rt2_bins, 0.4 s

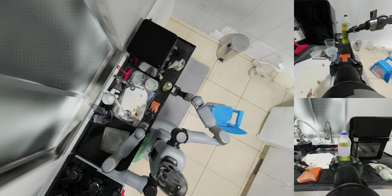R 239 -551 267, 97 -1 -26, 0 -100 1, 53. L 255 -310 181, 0 -89 -46, -100 0 0, 25. Camera 310 -274 1572, 4 -7 -100, -87 -50 0

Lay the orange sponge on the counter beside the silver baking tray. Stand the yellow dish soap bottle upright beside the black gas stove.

0 128 128 128 128 128 128 221 126 125 121 128 127 128 52
